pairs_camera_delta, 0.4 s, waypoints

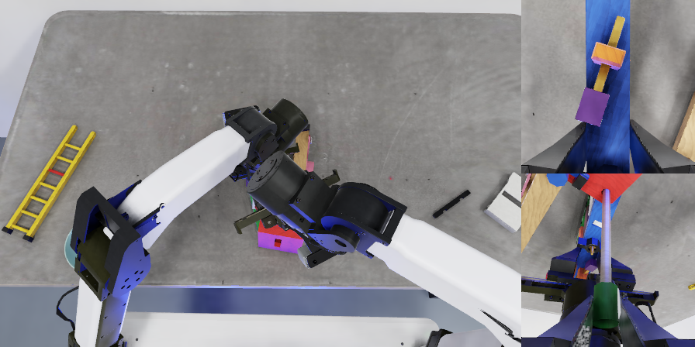R 19 29 637, -26 -11 96, -89 41 -20, 16. L -15 -16 807, -8 13 99, 97 -21 10, 26. Camera 839, 0 -41 -91

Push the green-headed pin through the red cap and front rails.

R: grip=-16 | L: position x=+6 y=+0 z=+0 rotation rx=+0.0 ry=+1.2 rz=+2.4 grip=-26
